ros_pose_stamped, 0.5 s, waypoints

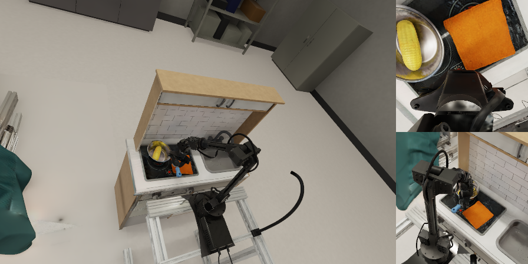R 229 78 131, -1 -1 -100, -51 -86 1, 36. Camera -204 498 916, 52 -52 -68, -31 -86 41
pose: {position: {x: 0.2286, y: 0.0776, z: 0.1311}, orientation: {x: 0.964, y: -0.267, z: -0.001, w: 0.005}}
gripper: {position: 0.0358}

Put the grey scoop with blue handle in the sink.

pose: {position: {x: 0.2729, y: -0.1149, z: 0.1126}, orientation: {x: 0.985, y: -0.170, z: 0.005, w: 0.006}}
gripper: {position: 0.0250}
